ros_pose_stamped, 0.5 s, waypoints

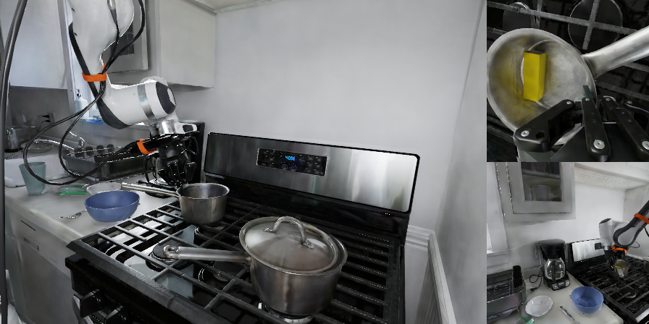R 495 54 130, 2 -31 -95, -17 94 -31, 7. Camera -65 -463 400, 85 47 -22, 49 -87 4
pose: {position: {x: 0.4953, y: 0.0538, z: 0.1301}, orientation: {x: 0.084, y: -0.984, z: 0.158, w: 0.002}}
gripper: {position: 0.0073}

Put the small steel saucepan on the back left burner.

pose: {position: {x: 0.5319, y: 0.0532, z: 0.1289}, orientation: {x: 0.316, y: -0.937, z: 0.145, w: -0.041}}
gripper: {position: 0.0000}
